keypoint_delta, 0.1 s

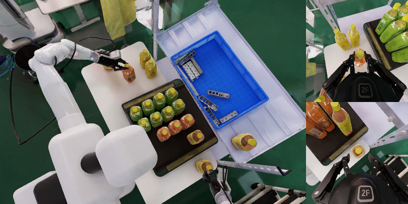R 350 1183 -96, 8 91 42, 98 0 -19, 65. L -178 1196 597, 68 72 11, 16 0 -99, 31. Camera 1446, 0 96 27, 100 0 0

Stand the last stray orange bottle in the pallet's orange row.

R500500500496500500504500499 L490483465494496492514497431
